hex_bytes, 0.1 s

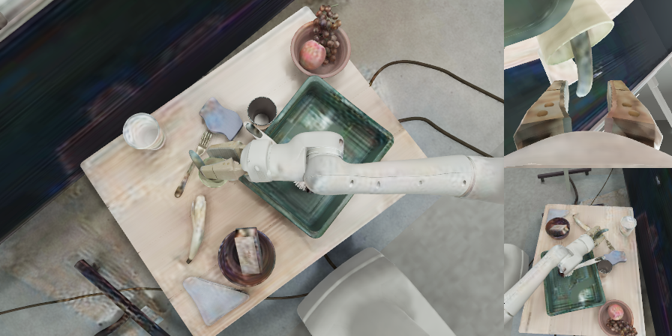R -110 755 83, -95 31 2, -18 -50 -85, 44. Camera 888, -1 100 9, 100 1 0

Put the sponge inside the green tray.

7DC8057D38038077F9AFA
